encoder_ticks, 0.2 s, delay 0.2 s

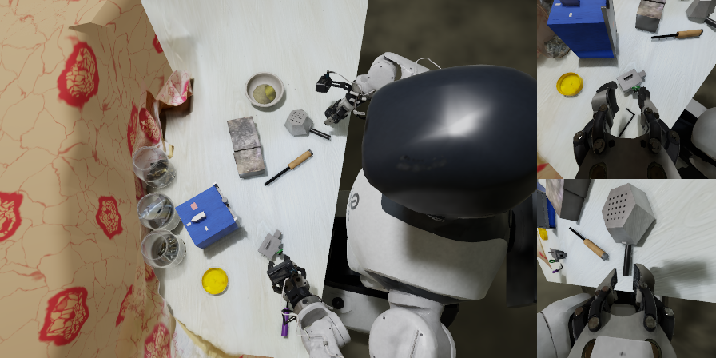R joints -137 -74 133 -123 -17 -12 66, 177 -369 69, 49 38 -79, -20 -83 -52, 28. L joints 35 -12 22 -133 43 23 6, 249 130 129, 57 -63 -53, -74 -67 0, 35. Camera 269 191 1206, 6 -27 -96, -98 -20 0
494,1211,3560,651,1850,1915,2801,28,2451,1908,2297,530,2541,2314,2119,35

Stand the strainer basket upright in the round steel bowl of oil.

480,1177,3552,653,1861,1929,2795,27,2450,1908,2297,528,2543,2315,2120,36
